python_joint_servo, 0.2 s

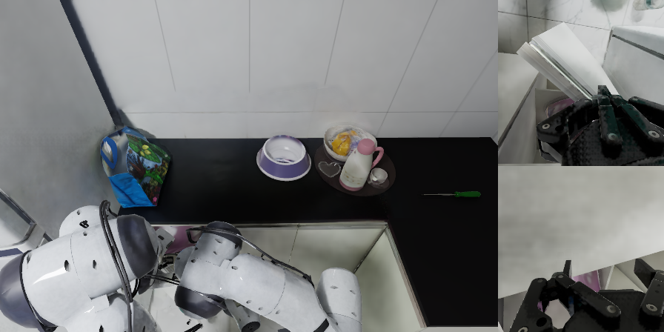R joints 65 59 -12 -136 -135 115 108, 400 -4 158, 89 7 -46, -45 -4 -89, 87. L joints -16 2 33 -169 32 180 -17, 348 279 342, 15 7 -99, 0 100 7, 0. Camera -137 21 1389, 66 -12 -74, -18 -98 0
right.servo_j([1.139, 1.035, -0.212, -2.374, -2.363, 2.006, 1.879])
right.gripper.move(0.087)
left.servo_j([-0.277, 0.029, 0.575, -2.954, 0.558, 3.146, -0.296])
left.gripper.move(0.000)

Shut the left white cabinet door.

right.gripper.move(0.088)
left.servo_j([-0.275, 0.065, 0.467, -2.924, 0.450, 3.157, -0.274])
